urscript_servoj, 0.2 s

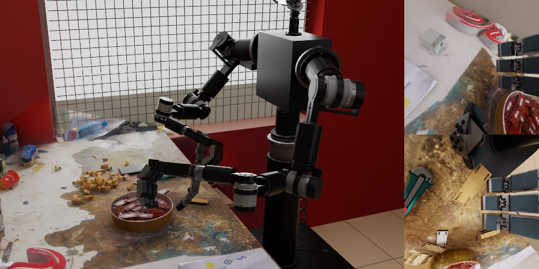R joints 129 -70 -110 -66 -79 -102 72, 297 -78 48, 41 10 -90, 3 -99 -10, 24, tips -112 -67 130, -104 -105 128, -73 -114 125, -49 -131 119. L joints -96 -69 -141 89 -83 -83 -76, 580 375 150, 25 32 -92, 96 -21 18, 58, tips -112 60 135, -120 128 137, -94 145 136, -70 163 128. Camera 938 1678 887, -32 -88 -34, -94 34 0
servoj([2.2582, -1.2196, -1.9134, -1.1494, -1.3831, -1.7788, 1.2514]) # right
rq_move(201) # right
set_thumb([-0.112, -0.067, 0.130]) # right
set_index([-0.104, -0.105, 0.128]) # right
set_middle([-0.073, -0.114, 0.125]) # right
set_ring([-0.049, -0.131, 0.119]) # right
servoj([-1.6813, -1.2084, -2.4691, 1.5531, -1.4502, -1.4478, -1.3237]) # left
rq_move(125) # left
set_thumb([-0.112, 0.060, 0.135]) # left
set_index([-0.120, 0.128, 0.137]) # left
set_middle([-0.094, 0.145, 0.136]) # left
set_ring([-0.070, 0.163, 0.128]) # left

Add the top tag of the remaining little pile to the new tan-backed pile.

servoj([2.2681, -1.2909, -1.9012, -1.1059, -1.4739, -1.6721, 1.2922]) # right
rq_move(204) # right
set_thumb([-0.112, -0.066, 0.130]) # right
set_middle([-0.072, -0.114, 0.125]) # right
rq_move(127) # left
set_thumb([-0.112, 0.061, 0.134]) # left
